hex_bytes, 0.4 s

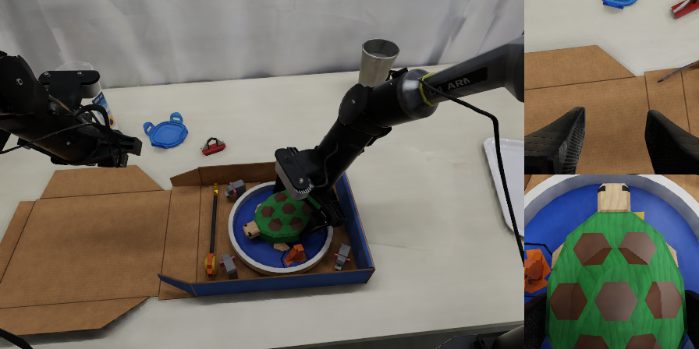R 47 499 319, -43 88 -18, -42 -2 91, 92. L -252 384 345, 3 92 40, 100 1 -8, 44. Camera 548, -1 78 63, 100 2 0

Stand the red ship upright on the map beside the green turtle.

7F48148088037FA80F0008008008008008008008D9
